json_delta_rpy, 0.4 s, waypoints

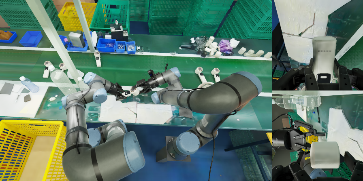R 341 37 203, -24 87 -43, 5 -43 -90, 82. L 324 113 163, 11 -61 -79, 98 22 -4, 42. Camera -156 34 1023, 52 0 -85, 4 -100 3

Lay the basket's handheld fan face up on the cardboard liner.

{"right": {"position": {"x": 50.8, "y": -67.0, "z": 97.6}, "rotation": {"roll": -13.2, "pitch": -0.8, "yaw": -6.1}}, "left": {"position": {"x": -29.5, "y": 92.3, "z": 81.3}, "rotation": {"roll": 11.1, "pitch": 0.5, "yaw": -6.6}, "grip": 0.02}}
